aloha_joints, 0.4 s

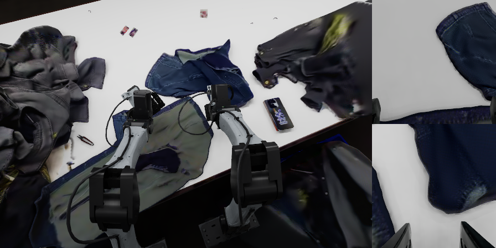R joints -15 105 67 -19 7 -6, 430 -302 75, 50 -25 -83, -23 -96 15, 41. L joints -22 123 88 -6 -9 -36, 548 -26 98, 76 -14 -64, 13 -92 36, 98. Camera 77 -30 826, 40 -15 -90, -35 -94 0
[-0.388, 2.146, 1.537, -0.098, -0.155, -0.622, 1.00, -0.256, 1.828, 1.167, -0.329, 0.119, -0.100, 0.42]

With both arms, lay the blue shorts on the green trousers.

[-0.433, 2.337, 1.748, -0.025, -0.207, -0.653, 0.95, -0.265, 1.837, 1.182, -0.262, 0.127, -0.110, 0.43]
